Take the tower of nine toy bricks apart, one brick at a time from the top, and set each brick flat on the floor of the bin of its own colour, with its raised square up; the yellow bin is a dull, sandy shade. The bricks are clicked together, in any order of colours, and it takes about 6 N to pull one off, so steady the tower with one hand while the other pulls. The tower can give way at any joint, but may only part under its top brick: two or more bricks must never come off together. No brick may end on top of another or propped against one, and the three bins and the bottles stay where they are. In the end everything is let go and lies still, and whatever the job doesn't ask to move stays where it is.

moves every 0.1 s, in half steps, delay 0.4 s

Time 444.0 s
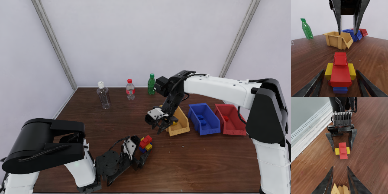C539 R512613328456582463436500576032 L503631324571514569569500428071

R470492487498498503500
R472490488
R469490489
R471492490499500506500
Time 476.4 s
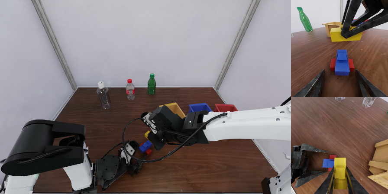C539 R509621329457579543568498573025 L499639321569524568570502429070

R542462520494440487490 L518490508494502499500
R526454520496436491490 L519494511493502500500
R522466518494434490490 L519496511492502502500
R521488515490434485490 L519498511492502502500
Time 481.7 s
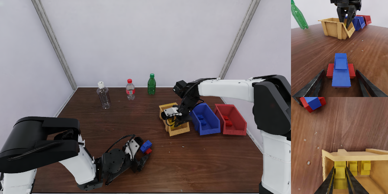C539 R540633353468594492473499596026 L502639323570531565568500427071

R501518498
R501516498
R502516497
R502516497
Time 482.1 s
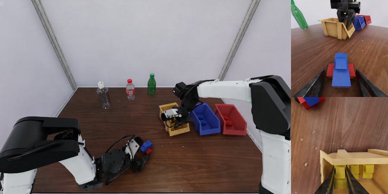C539 R540636353468594492473499596026 L502639323570531565568500427071

R502514497
R501510498
R500504500
hold
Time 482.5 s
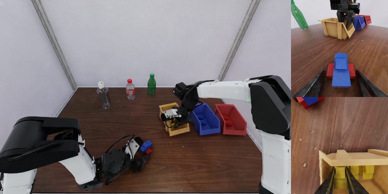C539 R540636353468594492473499596026 L502639323570531565568500427071

hold
R501502498498500499514
R501500498498500499505
R500490504502500501500
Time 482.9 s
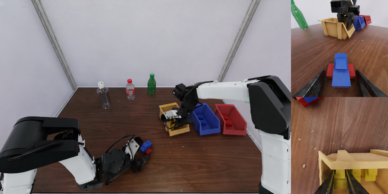C539 R540637352468594491473500596026 L502639323570531565568500427071

R498478508505500503495
R496454511510500506500
R494430515517500510500
R494392510516500509500
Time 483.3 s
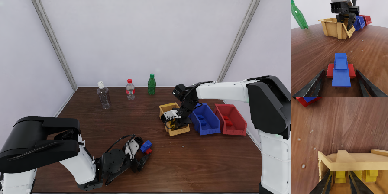C539 R540638352468594491473500596034 L502639323570531565568500427071

R494354503516498509500
R487348495510496511500
R480360483506492513500
R468396460497486517500
R455422446489480519500
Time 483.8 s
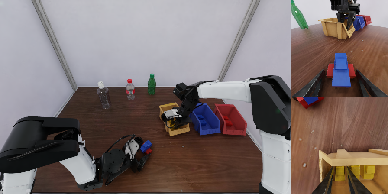C539 R540635353468594493473498596031 L502639323570531565568500427071

R436438435486474524500
R418444431484468530500
R410456428483466532500
R410468428479466532500
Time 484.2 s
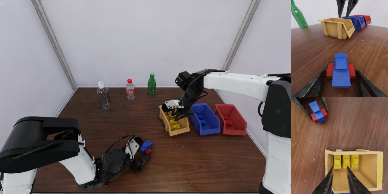C539 R538620353463593493471496596031 L502639323570531565568500427071

R411480431479466532500
R412486432479468532500
R416492434480470530500
R417496437483472529500
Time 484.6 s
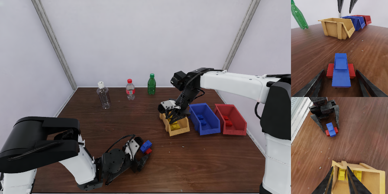C539 R528616344454587481459499591031 L502639323570531565568500427071

R435490457490480524500
R441494465494484522500
R446494473495486520500
R457494479497490517500
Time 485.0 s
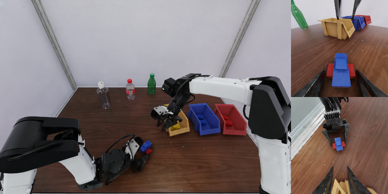C539 R517618334449578464446504584031 L502639323570531565568500427071

R462500478496490514500
R466496480496492514500
R467498478496490514500
R469504474496490511500
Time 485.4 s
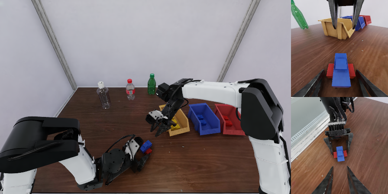C539 R510621329446572456440504580031 L502639323570531565568500427071

R471508474495490509500
R475500479496492507500
R479498481496494507500
R479498481498494508500
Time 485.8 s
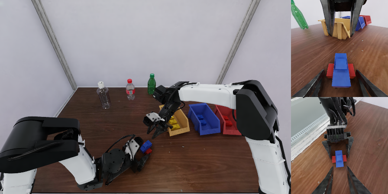C539 R507622328444569454438502578031 L502639323570531565568500427071

R477498480497494510500
R477500477495492509500
R479502476494494506500
R483500481495494504500
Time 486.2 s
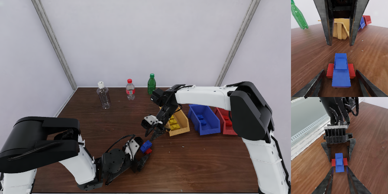C539 R505625326444568452436502577031 L502639323570531565568500427071

R486492485497496505500
R489488487497496505500
R489488487497496505500
R489488487497496505500
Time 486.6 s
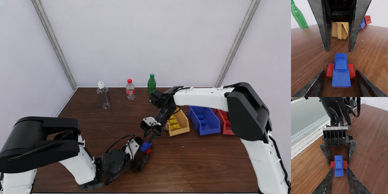C539 R503626325444566450435501576031 L502639323570531565568500427071

R491490488
R493492491
R498494496
R499494502
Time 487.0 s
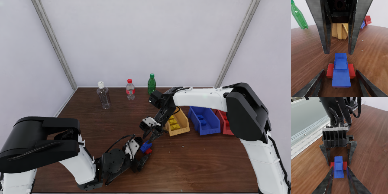C539 R502626325444565450434501575031 L502639323570531565568500427071

R499496502
R501496503
R501496503
R501496503
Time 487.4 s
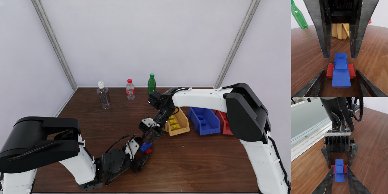C539 R501625323443564448433501574031 L502639323570531565568500427071

R501496503
R501496503
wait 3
R500510500501500498518 L500500500500500500460
R501524498501500498518 L500500500500500500460
R500534496501498498512 L500500500500500500460
R504544493 L500500500500500500460
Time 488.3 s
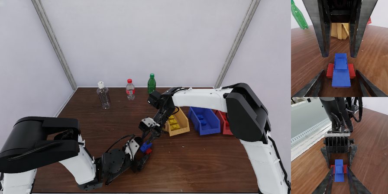C539 R501625323443564448433500574031 L502639323570531565568500427071

R505548491 L500500500500500500460
R506550490
R503546490
R503544490
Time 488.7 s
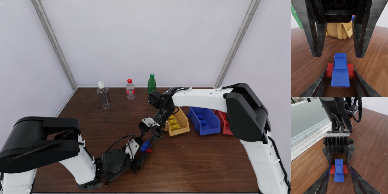C539 R501625323443564449433500574049 L502639323570531565568500427057

R503544490
R504544489
R503544488
R504538489
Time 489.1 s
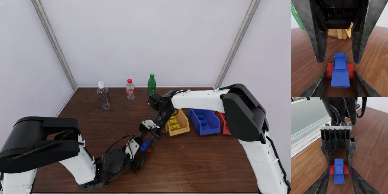C539 R501629323443564448433500574049 L502639323570531565568500427057

R504532489
R504528489
R506526490
R506526490
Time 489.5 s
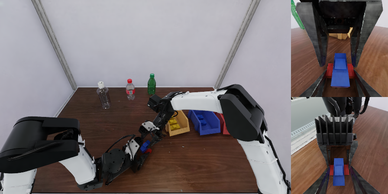C539 R501631323443564449433499574049 L502639323570531565568500427057

R506524490
R503516495
R501506498
hold
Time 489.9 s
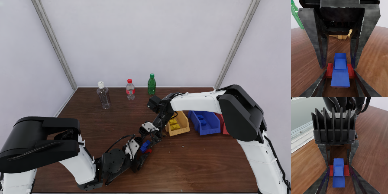C539 R501633323443564448432499574049 L502639323570531565568500427057

hold
R500500504500500500460
R498500508500500500460
R496498507500500500467
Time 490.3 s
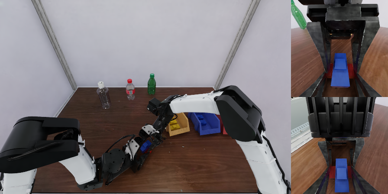C539 R501635322444564447432501573049 L502639323570531565568500427057

R497498505501500498476
R499490506501500498476
R500482504501500498476
R500472504
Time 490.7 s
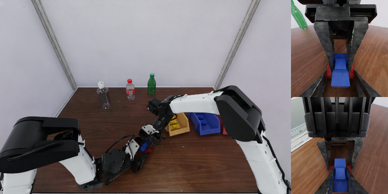C539 R501635322444564448432500573025 L502639323570531564568500426057

R497460505
R496446507
R496436507
R494440506 L496506500
R492446505500500507490 L494512499
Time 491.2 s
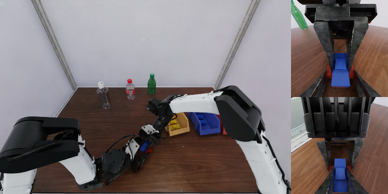C539 R501635322444564448432501573025 L503639323570531564568500426057

R492450505502500508490 L492516498497500505490
R491450504502500508490 L492516498497500505490
R491450504502500508490 L492516498497500505490
R491450504502500508490 L492516498497500505490
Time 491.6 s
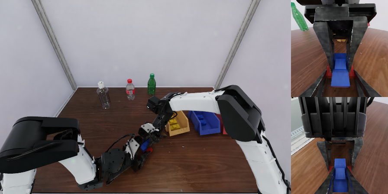C539 R501633322446566447432503573025 L503637324571528565568499426057

R491454504501500510490 L492516498497500505490
R491458504501500510490 L492520498498500508490
R491462504503500511490 L490524497497500510490
R491464504503500511490 L490524497497500510490
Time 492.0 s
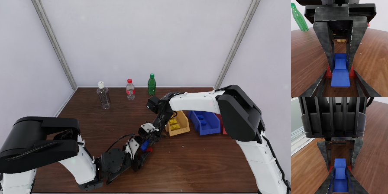C539 R502633322447566447432504573025 L503637324571527565568499426057

R489466503502500513490 L492524498497500510490
R490468501503500511490 L492522498497500510490
R497494501 L503496502
R507534500498500492490 L502496501
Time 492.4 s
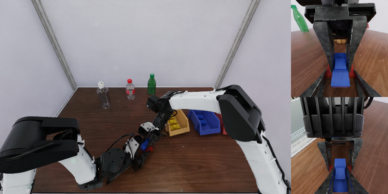C539 R502631322448567447432505573025 L504636324571526565568498426057

R511556502495500488490 L502496501
R509556501495500488490 L503496502
R510552499495500488490 L503496502
R508542498497500489490 L502496501
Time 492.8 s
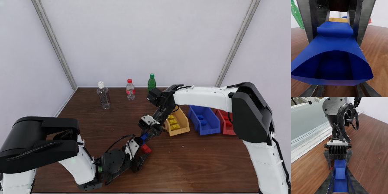C539 R499620322441562449432496573025 L502639323570531564568500427057

R507526500500500493490 L502496501
R507512500 L502496501
R504506500 L502496501
R504504500 L502496501
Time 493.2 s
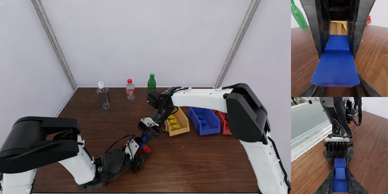C539 R499624322443563447432500573025 L502639323570531564568500427057

L502496501
L502496501
L502496501
R518492506501502498490 L502496501501500498515
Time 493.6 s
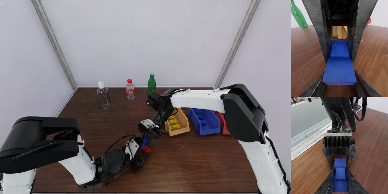C539 R500627322444564447432501573025 L502639323570531564568500427057

R532484512 L502496501501500498515
R556472524502506497490 L502496501501500498515
R573454534503508495490 L506488501501500494500
R584438535505508496490 L506490501
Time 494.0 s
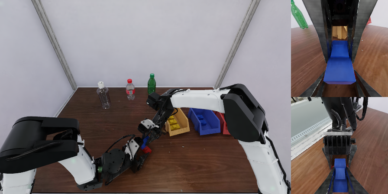C539 R500627322444564447432501573025 L502639323570531564568500427057

R585422534508508498490 L504490500
R584418527508506498490 L499488495
R586422523506506497490 L493486489
R589432522506506494490 L488484486
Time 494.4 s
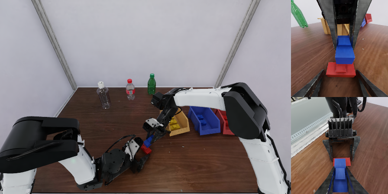C539 R507628326445566448434504575025 L502640323569533564568501427071

R592438522505508491490 L486482485
R589440522508510491490 L486482485
R585442518509512489490 L483480481
R581446516510514487490 L481478477
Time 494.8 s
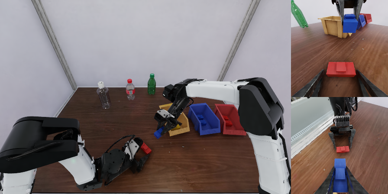C539 R519621333444568453438503578025 L501640323569532564568500427071

R583454512511516486490 L479476476
R587464514510520483490 L481472477
R590470516509522480490 L483470478501498494500
R591472519510526478490 L483468478502498492500
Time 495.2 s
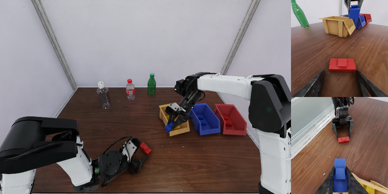C539 R532616338444572458443504582025 L499640322569533564568500427071

R591474519511528477490 L484464479502498492500
R592476517513530475490 L484464479503498490500
R591476519513530475490 L486460480504498489500
R591476523514530476490 L484462479502498489500
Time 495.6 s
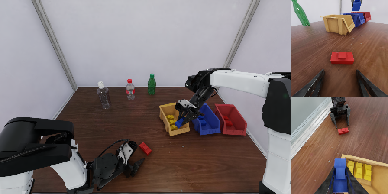C539 R544614342447578467451504587025 L495640318569534564568501426071

R590480525514530476490 L483460481503498488500
R585484525513530478490 L487456483502496485500
R562484518510522483490 L491462488501496487500
R549484515508518486490 L491462488501496487500
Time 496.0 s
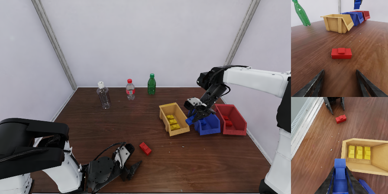C539 R557613345452585477463505593025 L492640315568535564567503426071

R540484512509514489490 L489462487501496487500
R538484511508514491490 L491466488501496487500
R538486511509514493490 L496470491500498488500
R534486509509512493490 L499472497500498488500
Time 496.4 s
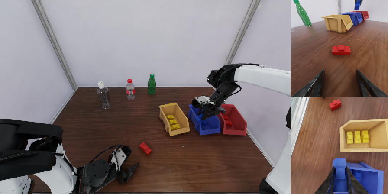C539 R569613348458590485474504597025 L489639313569535564567504426071

R530486508509512493490 L501472498500498488500
R524482507508508495490 L501474498500498488500
R522482506508508495490 L501474498500498488500
R522482506506508497490 L501476498500498488500
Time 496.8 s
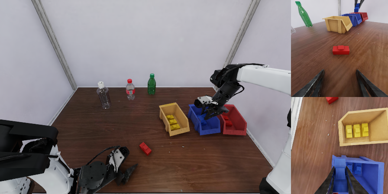C539 R574614350461591487479505598025 L488637312569534564567504426071

R524484507508508498490 L501480498501498491500
R524484507508508498490 L501488498501498494500
R522486506506508497490 L501496498
R514482504506504497490
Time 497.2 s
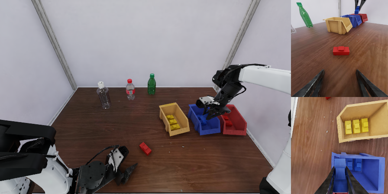C539 R576615351463592489481504598025 L488636312569533564568502426071

R511480502506504497490
R508480502506504497490 L500506500
R506480501508504498490 L500506500
R506480501507504500490 L500506500
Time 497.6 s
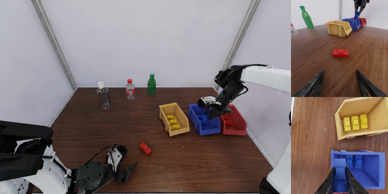C539 R579616352463592490484504599025 L488634311570530565568500427071

R506480501507504500490 L500506500
R504480500505502499490 L500506500
R504486500 L500506500
R503494499 L500506500
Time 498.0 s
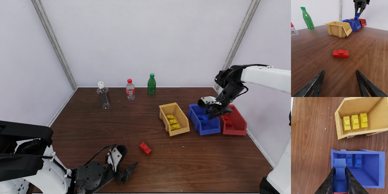C539 R579616352464593490484504599025 L488633311570529565569500427071

L500506500
L500506500
L500504500
hold
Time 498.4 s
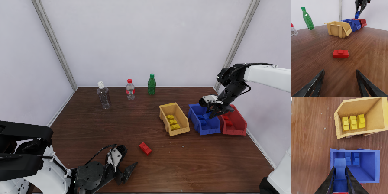C539 R580614352464593494484501599025 L488633311570529565569500427071

hold
hold
hold
hold
